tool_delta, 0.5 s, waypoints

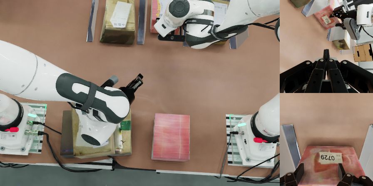R 154 1065 694, 4 92 39, -100 1 7, 71. L 9 973 391, 45 43 78, 56 -82 13, 1. Camera 1160, 1 95 31, 100 -1 0

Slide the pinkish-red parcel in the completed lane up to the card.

R428515537498491497501 L498500502500500500499
